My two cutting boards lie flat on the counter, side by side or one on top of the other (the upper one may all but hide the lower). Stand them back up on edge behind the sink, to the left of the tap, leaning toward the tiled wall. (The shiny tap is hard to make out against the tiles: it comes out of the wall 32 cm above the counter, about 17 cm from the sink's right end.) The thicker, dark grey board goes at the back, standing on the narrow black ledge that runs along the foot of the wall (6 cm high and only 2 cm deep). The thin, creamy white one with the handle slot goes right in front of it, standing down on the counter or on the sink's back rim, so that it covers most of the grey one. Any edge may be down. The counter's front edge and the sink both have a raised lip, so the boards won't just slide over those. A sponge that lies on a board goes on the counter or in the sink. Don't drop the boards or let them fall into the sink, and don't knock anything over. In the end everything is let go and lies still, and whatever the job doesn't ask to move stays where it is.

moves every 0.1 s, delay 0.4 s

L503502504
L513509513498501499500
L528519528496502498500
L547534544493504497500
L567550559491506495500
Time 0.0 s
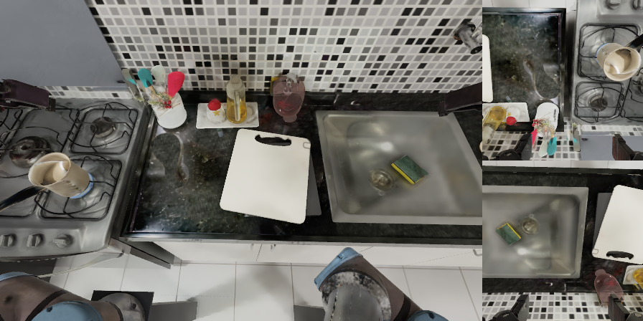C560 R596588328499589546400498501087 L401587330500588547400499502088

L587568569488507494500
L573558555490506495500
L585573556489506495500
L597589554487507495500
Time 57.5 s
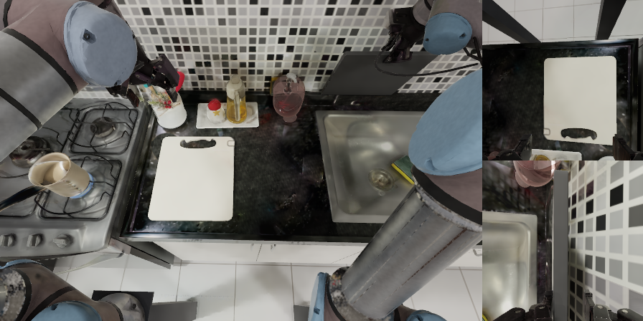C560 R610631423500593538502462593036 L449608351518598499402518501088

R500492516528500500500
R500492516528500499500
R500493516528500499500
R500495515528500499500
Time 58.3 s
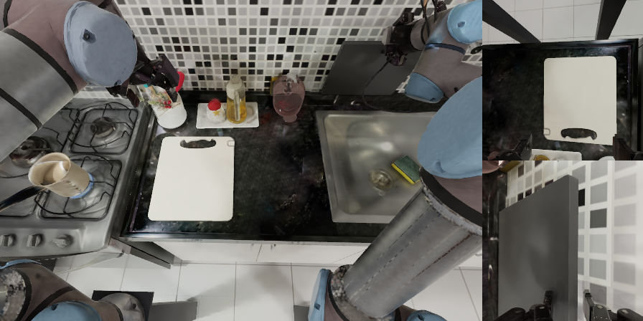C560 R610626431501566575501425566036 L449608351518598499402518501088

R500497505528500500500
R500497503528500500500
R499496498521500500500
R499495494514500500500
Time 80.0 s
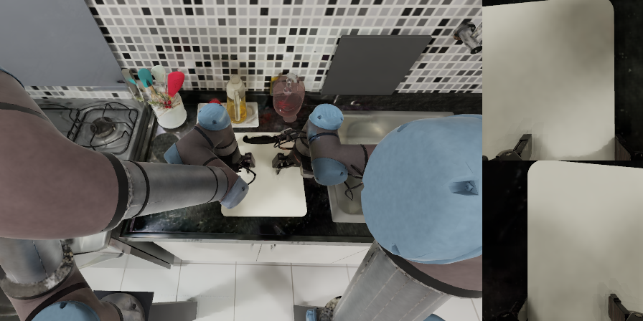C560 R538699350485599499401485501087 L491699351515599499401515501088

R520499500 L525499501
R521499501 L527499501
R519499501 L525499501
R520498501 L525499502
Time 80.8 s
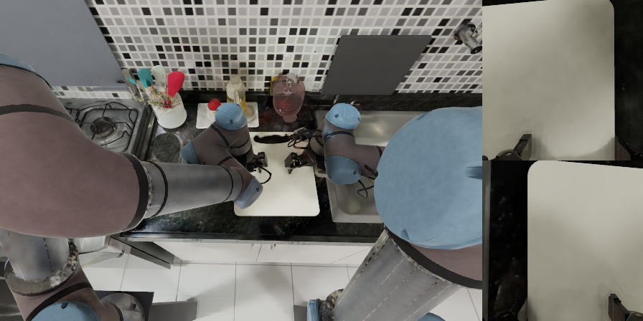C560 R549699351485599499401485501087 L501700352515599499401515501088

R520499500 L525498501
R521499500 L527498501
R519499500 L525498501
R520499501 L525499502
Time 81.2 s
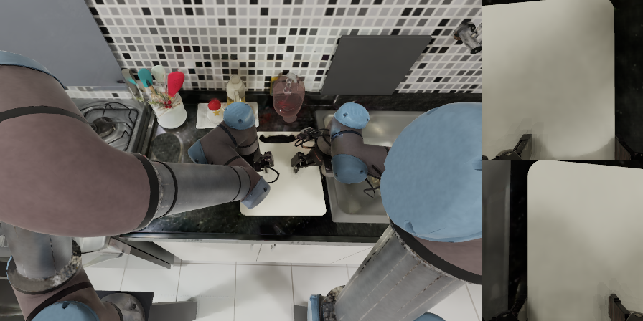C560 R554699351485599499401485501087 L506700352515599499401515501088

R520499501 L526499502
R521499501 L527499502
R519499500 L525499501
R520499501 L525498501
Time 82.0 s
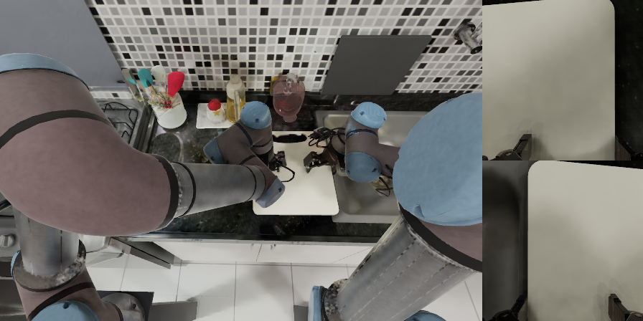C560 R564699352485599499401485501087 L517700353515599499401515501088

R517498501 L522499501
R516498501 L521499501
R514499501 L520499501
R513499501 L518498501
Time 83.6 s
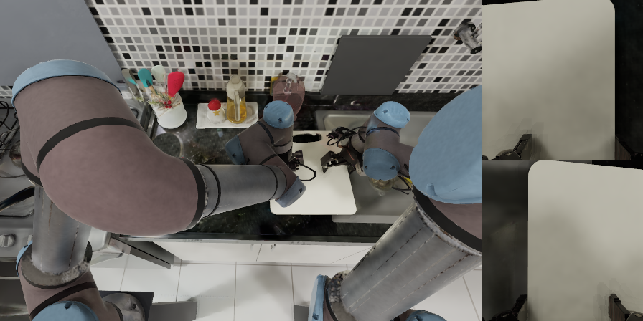C560 R578699352485599499401485501087 L531700354515599499401515501088

R502501500 L508500500
R502501500 L508500500
R502501500 L508500500
R502501500 L508500500
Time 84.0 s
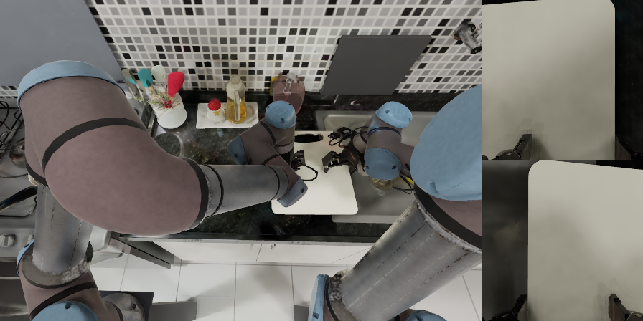C560 R580699352485599499401485501087 L532700354515599499401515501088

R502501500 L508500500
R502501500 L508499500
R502501500 L508499500
R502501500 L507499500
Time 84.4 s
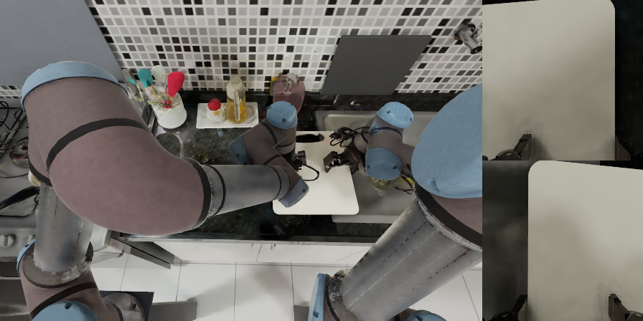C560 R581699352485599499401485501087 L533701354515599499401515501088

L506499500
L505499500
L505499500
L504499500
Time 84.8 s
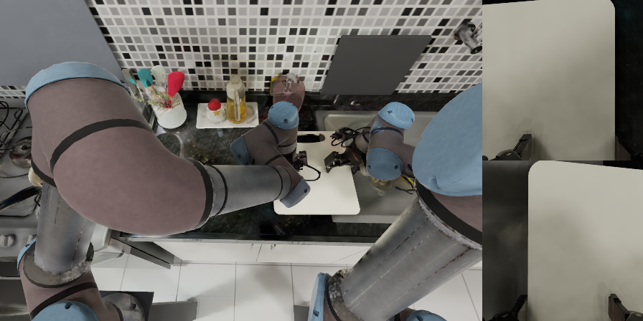C560 R582700352485599499401485501087 L534701354515599499401515501088

L504499500
L504499500
L504498500
L504498500
R501500500 L501498500
R503500500 L498498500
R504497502501501507500 L498492500
R504495504501501513500 L497487501
R504494505501501515500 L496483501
R504493505501500517500 L493481501
R503492503500500518500 L491480501
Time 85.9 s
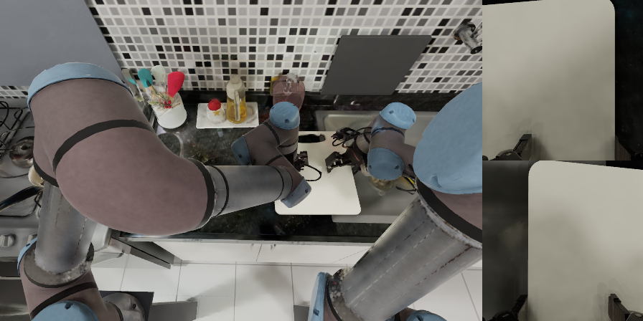C560 R582700352484599499401484501087 L535701354515599499401515501088

R502492502500500519500 L490478501
R502493501500500515500 L491482501
R502492501501500517500 L487486500
R503492501501500519500 L484489498501500500500
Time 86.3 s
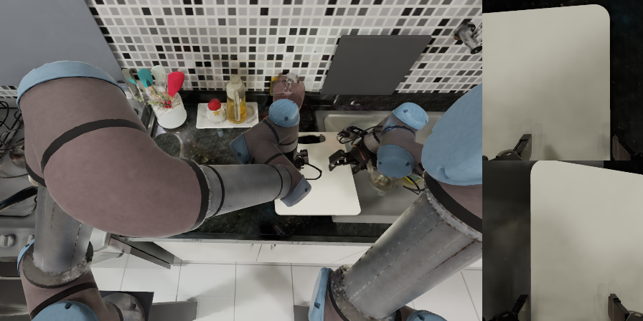C560 R583699353473596500404473502087 L534698354516599499401516501088

R503492500501500518500 L483492498
R503492500501500520500 L480494497
R504491500501501522500 L479494497502500499500
R503492501500501520500 L480495497
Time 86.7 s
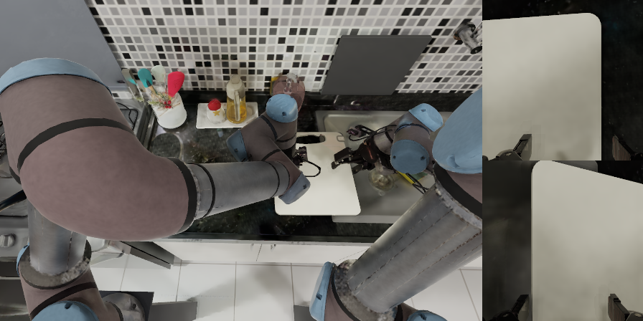C560 R583697354460592500408460501087 L532694353516599499401516502088

R504491501500501521500 L479495497
R505491501500500522500 L478494496502500500500
R505492501501500520500 L480495497
R506492500501500521500 L479495497
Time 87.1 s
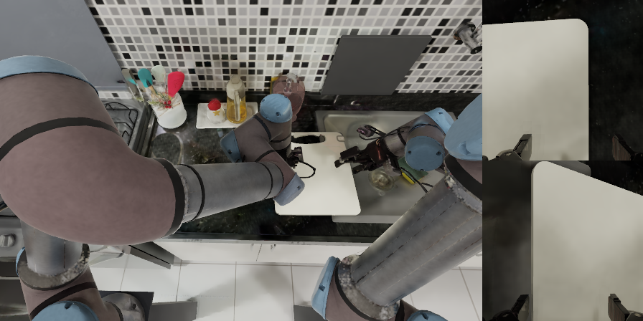C560 R584695354445584500416445501087 L528692352516599500401516502088

R506492500501500522500 L478495496502500500500
R506493500501501520500 L480495497
R506493500501501521500 L479494496
R507493501501501522500 L478494496502500500500
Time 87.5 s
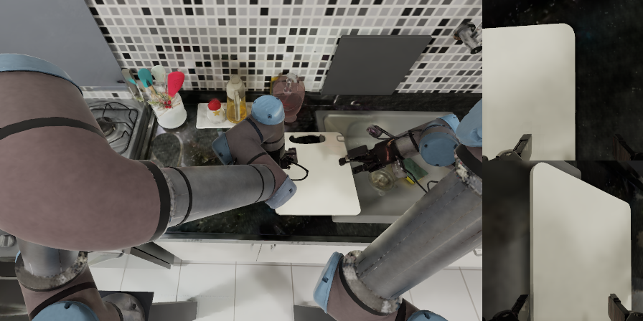C560 R585693354431573500427431501087 L523691351516599501401516502088

R507493501501501520500 L480495497
R505499501500500515500 L479495497
R503506501500500510500 L478495496502500500500
R501509500500500505500 L480495497
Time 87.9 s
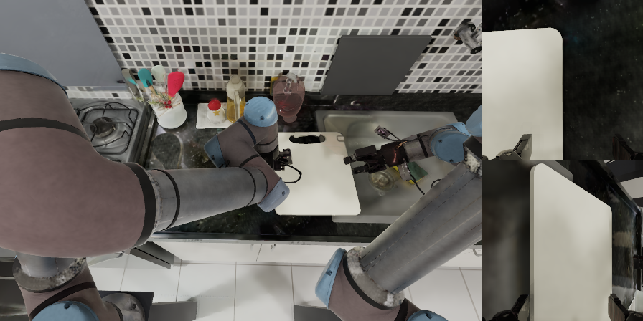C560 R586692354420560500440420501087 L519690350516599502401516502088

R494510500 L481494497
R488509500 L484494498
R489507500 L488495499
R484507500 L489495499
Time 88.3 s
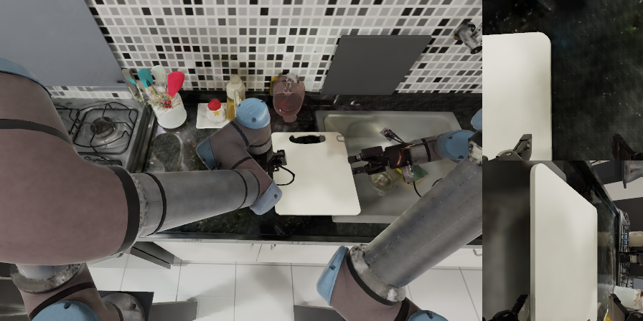C560 R587691354412548501452412501087 L514689349516599504401516503088

R483507500 L489494499501500500500
R486506500 L491495499
R484506500 L490495499
R483507500 L490495499
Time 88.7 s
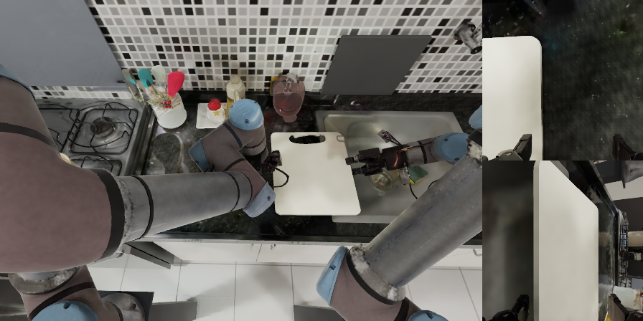C560 R585693354412547501453412501087 L511688348516599504401516503088

R485506500 L491496500
R485495500 L488486499501499500500
R486483500 L484477498502499500500
R486471500 L479468496
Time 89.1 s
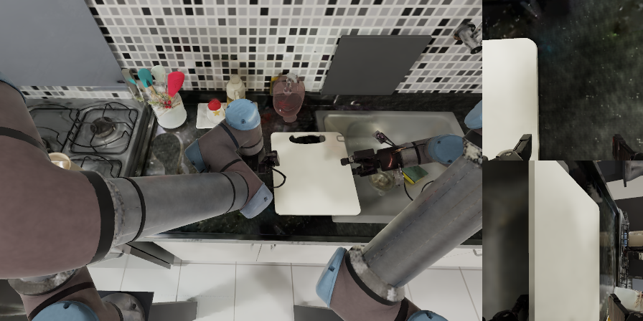C560 R582695354412547501453412501087 L509687347516599505401515503088

R486462500 L476461495
R487458500500500500460 L474458495502500500500
R488456500500500500460 L473457494
R491458500500500500460 L475459495
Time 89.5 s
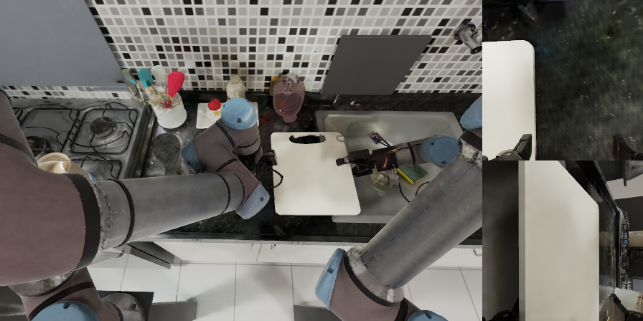C560 R578695354412547501453412501087 L506684347516599506401516503088

R494461500 L477462495502500500500
R497465500501500500460 L479466496
R499468500501500500460 L481470496
R499472501501500500460 L483473497
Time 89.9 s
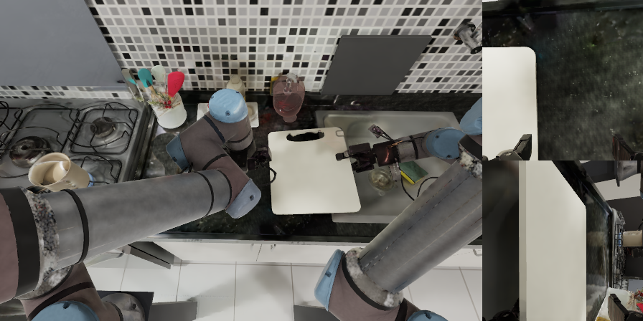C560 R575685354412547501453412501079 L501675346516598507401516503088

R499474501501500500460 L484476497
R498476501500500500466 L485477497501500500500
R496477501500500500481 L485478497
R502467502500503493491 L482468496502500500500
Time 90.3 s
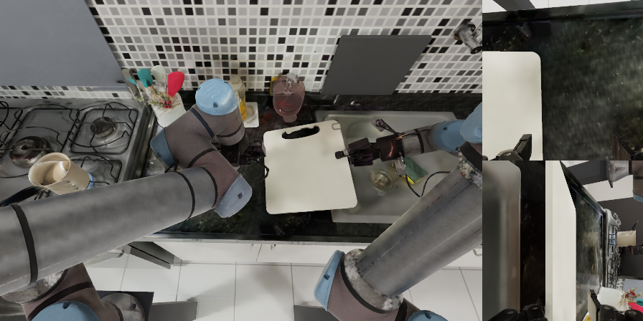C560 R574677354412547500453412501040 L496666344516598508401516503088

R507458503499506487491 L477458496
R513448504498508480491 L474448495
R516443504497510476491 L471441494502500500500
R518440504497511474491 L470438494
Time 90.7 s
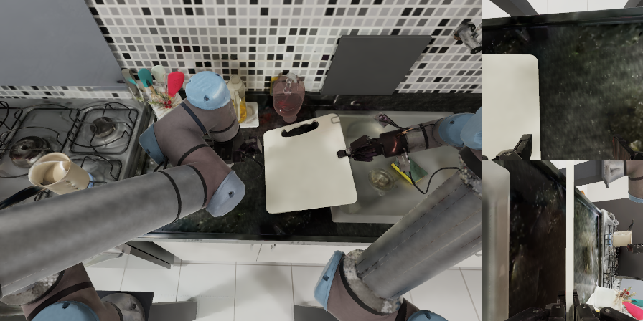C560 R573671354412547500453412501008 L493660344516598509401516503088

R518439504497511474491 L470437493503500500500
R519441504498511474491 L469439493
R520442505498511474491 L469441493
R523445506497513476491 L469444494503500500500
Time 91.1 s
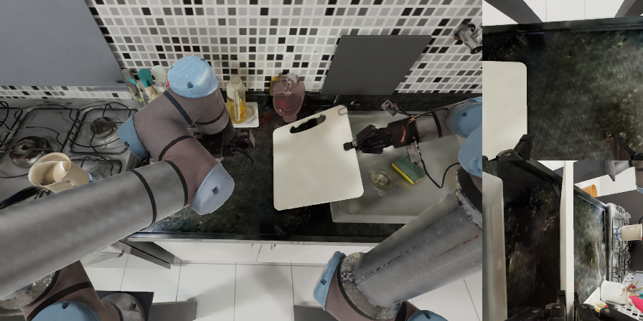C560 R576660355419559504441419505008 L487649342516598510401516504088

R524447507496515477491 L470447494
R527449507495519480491 L471449494
R530450508495523483491 L471451494502500500500
R532453508494525485491 L473454494502499500500
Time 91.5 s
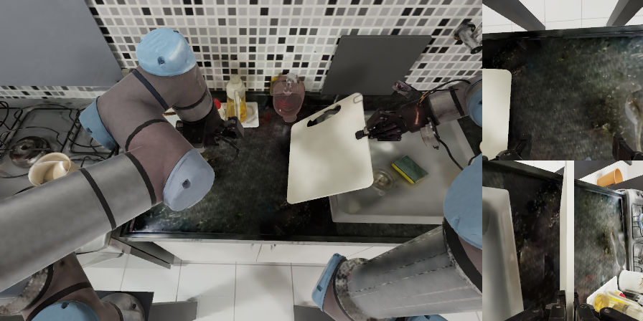C560 R580646356434575509426434513008 L480635340516598512401515504088

R534455509494527486491 L474456494
R534457509494527487491 L475458494502499500500
R534459509494528487491 L476460495
R534460509495527487491 L477461495502500499500
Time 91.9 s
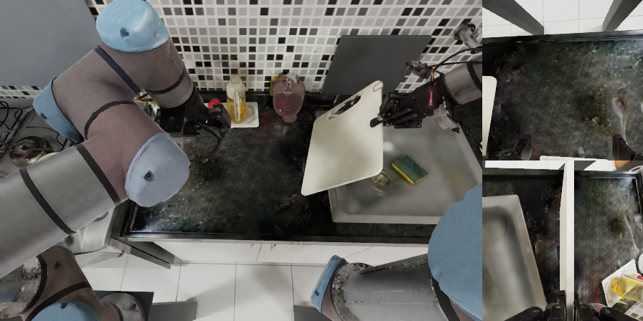C560 R587635358450586514419448527008 L474623339516598514401515505088

R534460509495527487491 L477461495
R526469507496521490491 L482470496
R518478504498514493491 L488479497
R510486502499508496491 L492488499
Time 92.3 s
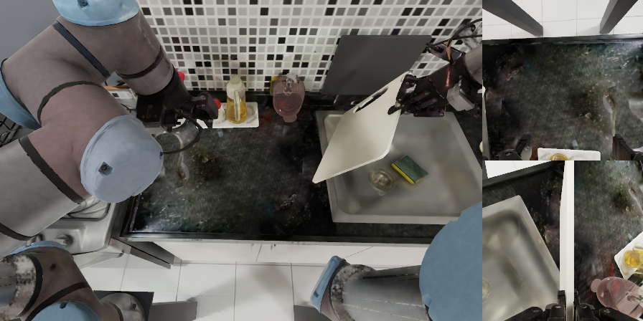C560 R594625360464591518422459548008 L468613337516598515401515504088

R505492501500504498491 L496494500
R502495501 L497497500
R501497501 L498498500
R501498501 L499498500
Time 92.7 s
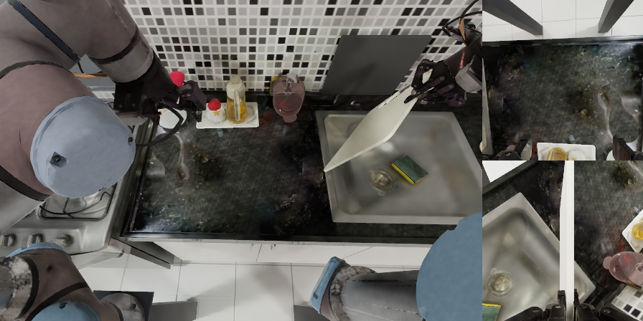C560 R601618362475595520429468563008 L464606336516597516401516505088

R500499500
hold
hold
hold
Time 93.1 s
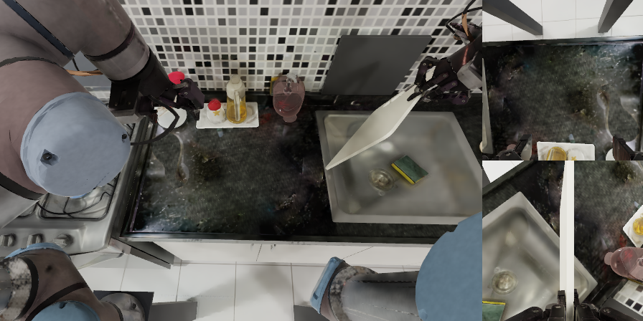C560 R602616362477595520431469565008 L463604336517597516401516505088

hold
hold
R501501502499501500491
R503501508498504500491
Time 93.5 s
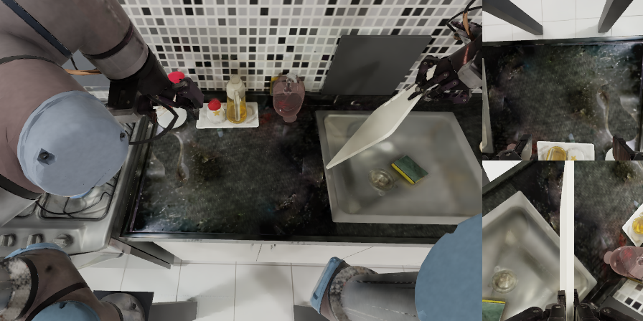C560 R602616362477595521430469565008 L463604336517597516401516504088

R507502518497508500491
R512503531495514499491
R515505544494519498491
R518508556493525498491
R518512566492529497491
R518516574492533497491
R516520580493535497491
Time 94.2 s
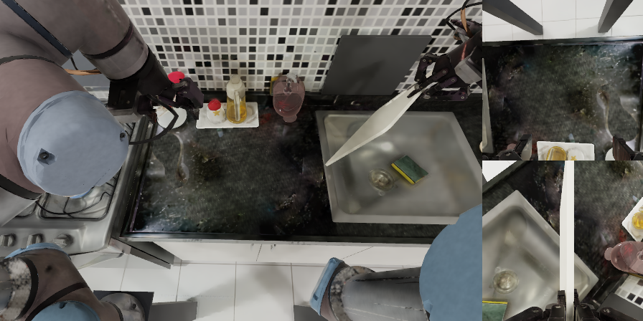C560 R603616365478596520434471569008 L463604336517597516401516504088

R513523583494536496491
R509526584495536496491
R505528581497535496491
R502529575498532496491
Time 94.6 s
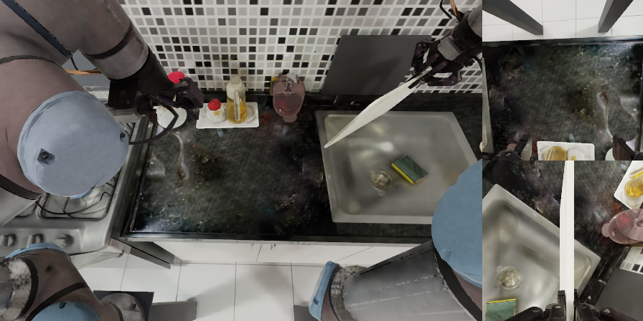C560 R607619380485597518451477584008 L463604336517597516401516504088

R500528566499529497491
R498524555500524498491
R498519541500518498491
R498512527500511499491
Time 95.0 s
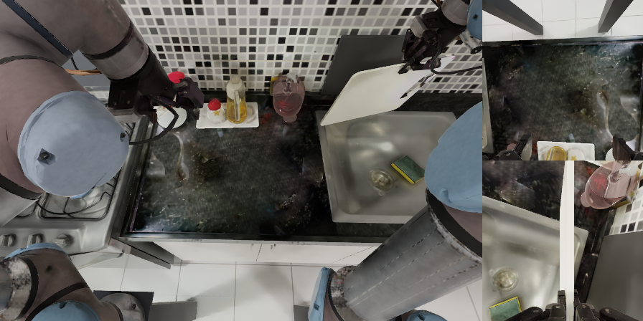C560 R610625400493598517478482596008 L463604336517597516401516504088

R499507516500507499491
R500504508500503499491
R500502504
R500501502
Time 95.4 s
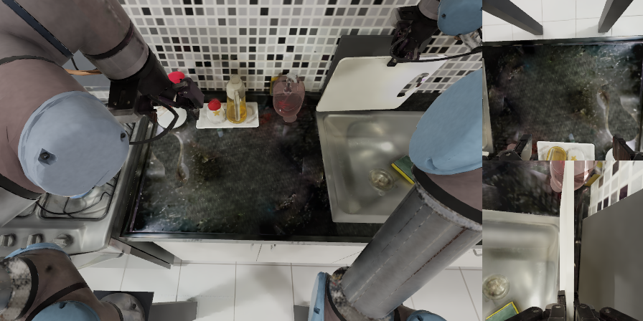C560 R610631413498599517498483598008 L463604336517597516401516504088

hold
hold
hold
hold
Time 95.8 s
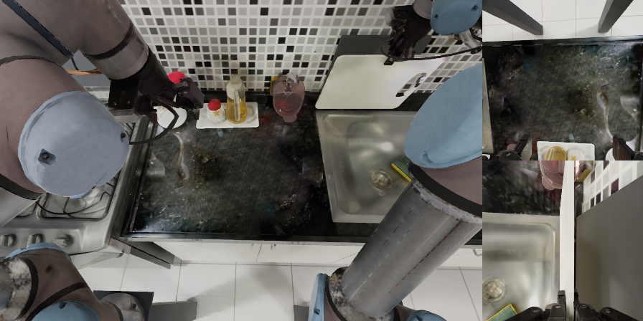C560 R609632416500599517501483599008 L463604336517597516401516504088

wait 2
R500501501
hold
R500502502
R500503502
R500503502
R500504502
R500504502
R500504502
R500504502
R500503502
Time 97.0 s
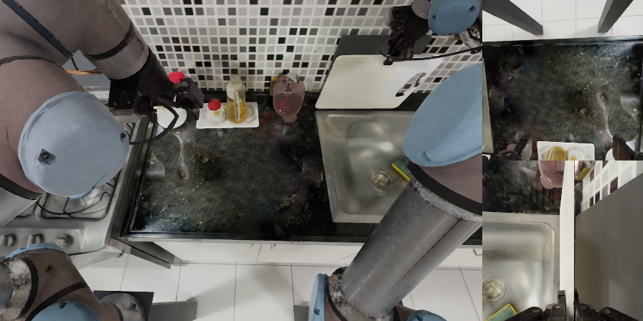C560 R610633417500599517501483599008 L463604336517597516401516504088

R500503502
R500503502
R500503502
R500504502
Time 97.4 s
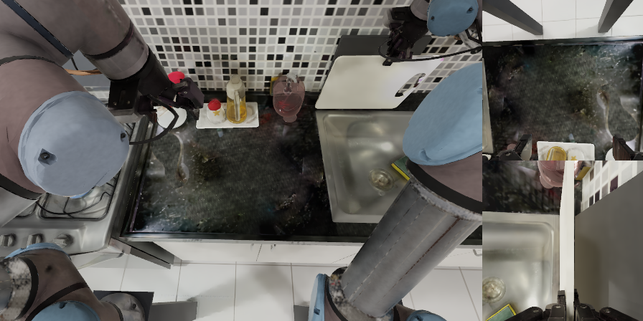C560 R610634417500599517501483599008 L463604336517597516401516504088

R500504502
R500504502
R500504502
R500503501
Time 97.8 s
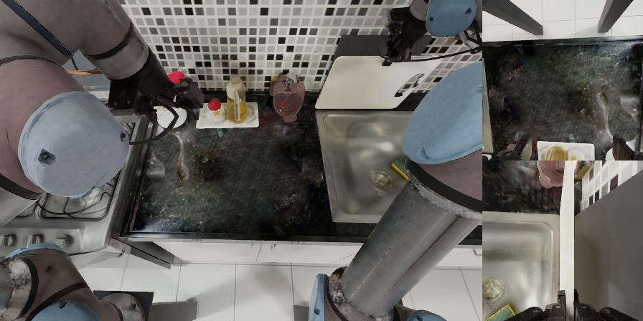C560 R610634418500599517501483599008 L463604336517597516401516504088

R500503501
R500503500
R500503500
R500503500
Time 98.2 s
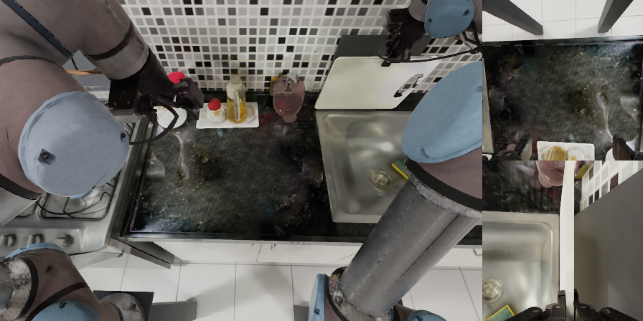C560 R610635418500599517501483599008 L463604336517597516401516504088

R500504500
R499504500
R499504500
R499504499
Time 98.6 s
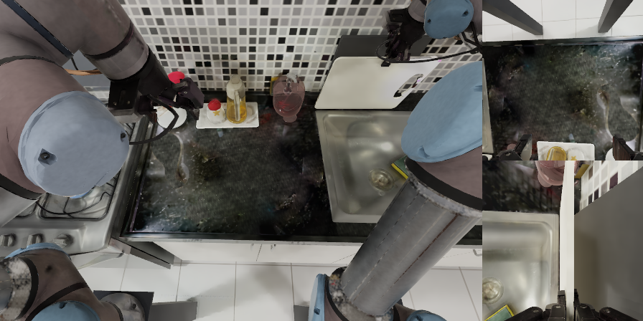C560 R610636419500598517501483598008 L463604336517597516401516504088

R500504499
R500504499
R500503500
R500504500
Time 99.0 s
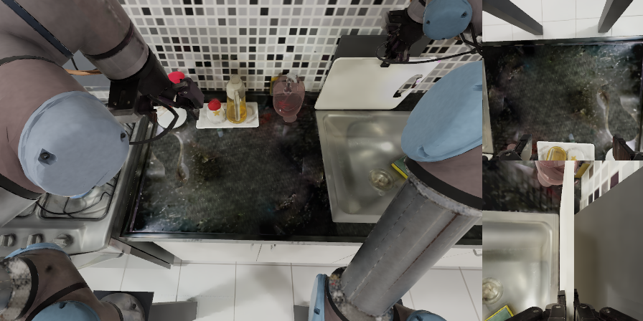C560 R610637419500598517501483598008 L463604336517597516401516504088

R500504500
R500504500
R500500500
hold
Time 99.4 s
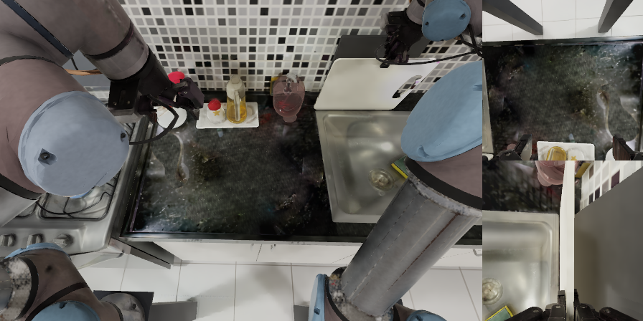C560 R610637419500598517501483598008 L463604336517597516401516504088

hold
hold
hold
R500499500501500500524
R500501500501500500524
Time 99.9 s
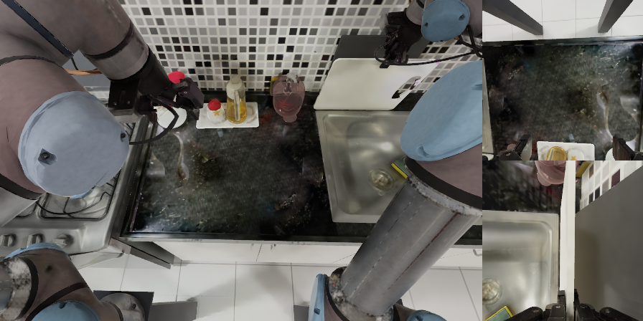C560 R610638419500598517501483598008 L463604336517597516401516504088

R500498504508500500524
R500495508516500500524
R500494510523500500514
R501493511528500500500
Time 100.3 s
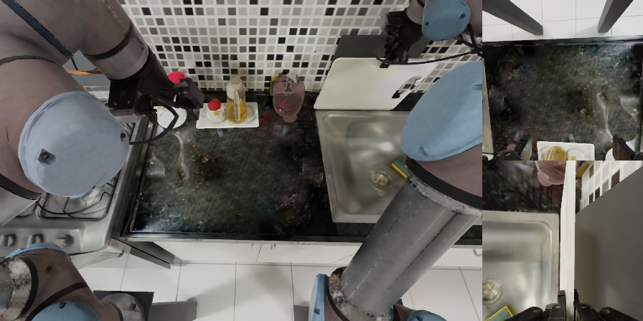C560 R610637419500599517501483599008 L463604336517597516401516504088

R501492512530500500500
R501492513531500500500
R500492513532500500500
R500493514532500499500
